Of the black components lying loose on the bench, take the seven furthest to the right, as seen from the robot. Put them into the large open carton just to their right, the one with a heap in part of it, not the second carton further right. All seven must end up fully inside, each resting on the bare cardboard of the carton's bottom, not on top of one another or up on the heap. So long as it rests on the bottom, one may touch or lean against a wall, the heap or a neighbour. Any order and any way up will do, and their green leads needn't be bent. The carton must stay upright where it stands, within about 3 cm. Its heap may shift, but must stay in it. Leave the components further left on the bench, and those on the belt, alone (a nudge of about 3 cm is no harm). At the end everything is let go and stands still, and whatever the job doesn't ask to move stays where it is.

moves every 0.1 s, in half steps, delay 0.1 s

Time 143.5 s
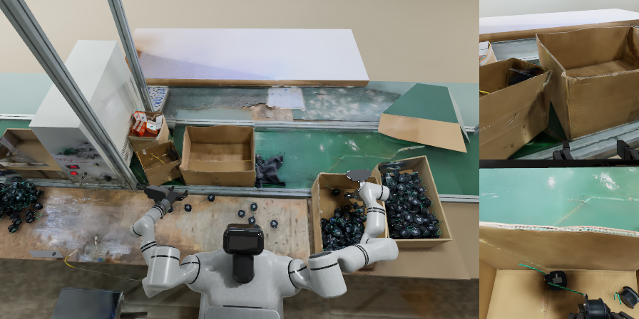C557 R637805391511592537599489498023e613730310 L426802401524560576595502468066e430762291

R506540520
R503522512
R499518512
R501520512
R499522510
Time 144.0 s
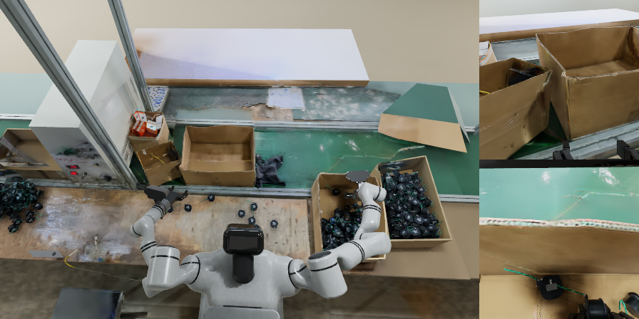C557 R639813395511592537599489497023e609731315 L426802401524560576595502468066e430762291

R497516510
R497516508
R499516508
R499514508
R497512510
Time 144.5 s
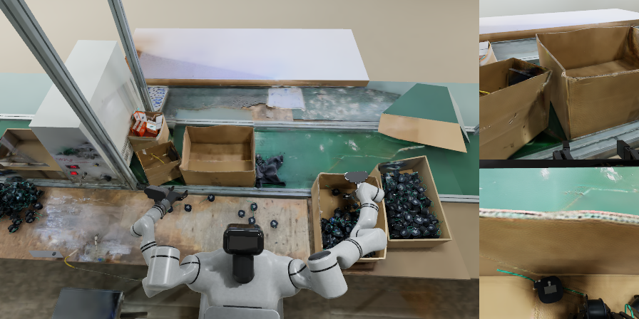C557 R640817396511592537599489497023e607732318 L426802401524560576595502468066e430762291

R497508508
R496504504500500500516
R496502502500500500516
R498502502500500500514
hold
